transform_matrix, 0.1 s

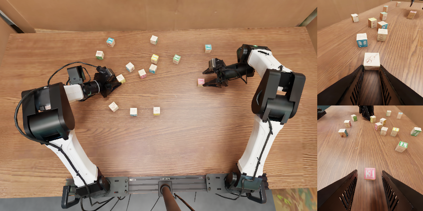R 439 -190 58, 3 82 -58, 100 -4 0, 55. L 458 220 18, 49 -71 -50, -82 -57 1, 29. Camera 66 33 790, 32 -1 -95, -3 -100 0
right matrix: 0.027 0.999 0.034 0.439 0.576 -0.043 0.816 -0.190 0.817 -0.002 -0.577 0.058; gripper: 0.055
left matrix: 0.293 -0.822 0.489 0.458 -0.407 -0.570 -0.714 0.220 0.865 0.010 -0.501 0.018; gripper: 0.029

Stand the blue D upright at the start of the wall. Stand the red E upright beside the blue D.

right gripper: 0.056
left matrix: 0.254 -0.822 0.509 0.468 -0.419 -0.568 -0.709 0.222 0.872 -0.033 -0.489 0.065; gripper: 0.019
